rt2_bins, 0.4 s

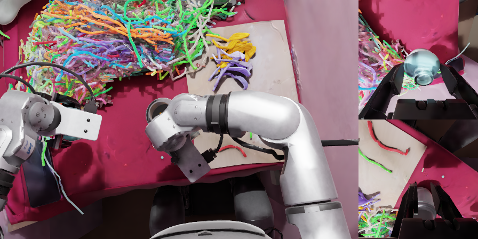R 194 39 65, -7 -5 -100, -50 87 -1, 24. L 253 257 133, -1 1 -100, -96 29 1, 67. Camera 156 -17 718, 14 8 -99, -10 -99 -10

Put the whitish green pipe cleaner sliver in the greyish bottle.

0 124 125 117 125 132 124 176 128 128 128 128 128 128 80
